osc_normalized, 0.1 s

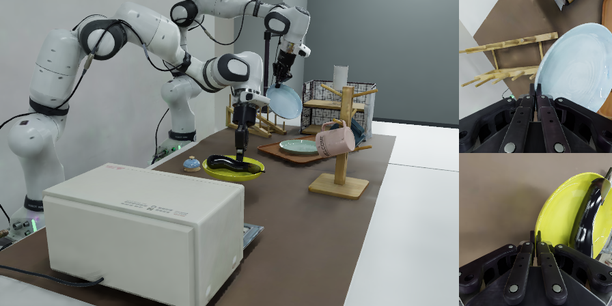R 504 -112 107, 7 -46 -88, 19 -86 47, 5. L 412 556 242, -33 17 -93, 73 -57 -37, 5. Camera 999 -1325 537, -38 87 -30, 92 40 0

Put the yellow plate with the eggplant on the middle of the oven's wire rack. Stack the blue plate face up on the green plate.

[0.020, -0.051, 0.007, 0.000, -0.001, -0.028, 1.00, 0.019, -0.015, -0.023, -0.027, -0.021, -0.013, 1.00]
